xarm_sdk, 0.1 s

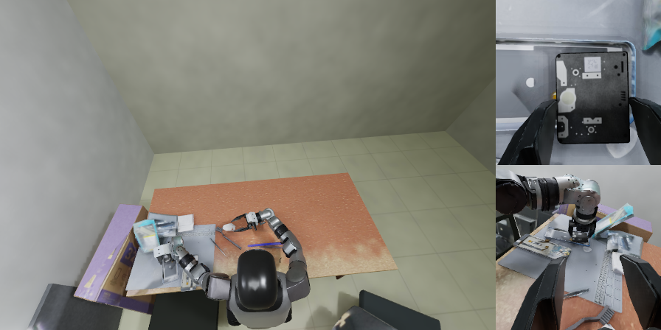R 274 104 201, -29 95 -10, 92 30 25, 42. L 195 448 33, -2 45 -89, 94 31 13, 54. Camera -121 11 1121, 65 2 -76, 0 -100 -3
right.set_servo_cartesian([273.8, 104.2, 200.7, 112.6, -74.5, 174.8])
right.set_gripper_position(435)
left.set_servo_cartesian([195.2, 447.7, 32.8, 171.7, -25.3, 111.6])
left.set_gripper_position(568)

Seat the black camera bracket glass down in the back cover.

right.set_servo_cartesian([273.6, 104.3, 200.7, 112.8, -74.4, 174.7])
right.set_gripper_position(448)
left.set_servo_cartesian([195.1, 450.3, 35.6, 172.1, -26.9, 110.8])
left.set_gripper_position(488)
